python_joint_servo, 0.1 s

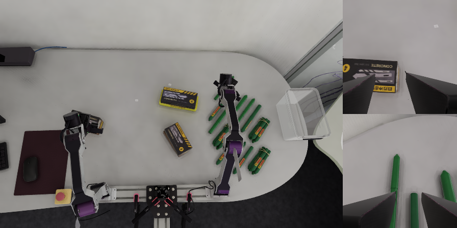R joints -2 127 110 -38 24 31, 551 -386 149, 49 -42 -77, -64 -77 1, 32. L joints 14 76 67 -47 8 26, 334 353 224, 58 2 -81, -17 -97 -15, 37. Camera -7 14 1301, 33 -6 -94, -2 -100 5
right.servo_j([-0.043, 2.217, 1.913, -0.669, 0.414, 0.535])
right.gripper.move(0.032)
left.servo_j([0.250, 1.319, 1.168, -0.823, 0.134, 0.446])
left.gripper.move(0.037)

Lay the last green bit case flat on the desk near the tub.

finish()
